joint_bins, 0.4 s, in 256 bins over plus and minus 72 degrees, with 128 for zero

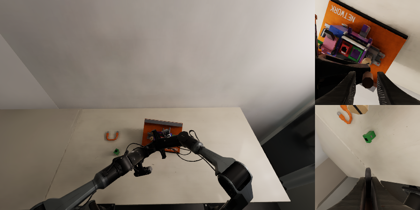R joints 36 103 -69 72 42 29, 301 63 189, 10 83 -55, -66 -36 -66, 9. L joints -46 73 -50 20 32 109, 265 81 212, 60 -33 -73, -4 90 -44, 27. Camera -52 34 926, 67 -2 -74, -1 -100 2

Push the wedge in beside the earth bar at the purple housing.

128 128 128 128 128 128 0 128 130 128 129 126 127 68
